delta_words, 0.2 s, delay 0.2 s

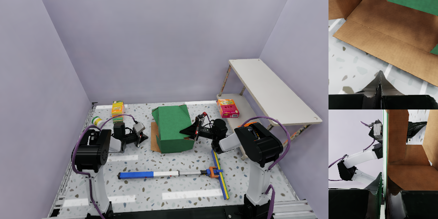R 93 668 463, -95 1 31, 1 100 -1, 3. L -112 794 509, 81 33 50, 52 0 -85, 0. Camera 812, 0 73 69, 100 0 0

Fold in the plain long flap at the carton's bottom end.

R close 3 L left 2 up 3 away 9 tipaway 1 tipright 1
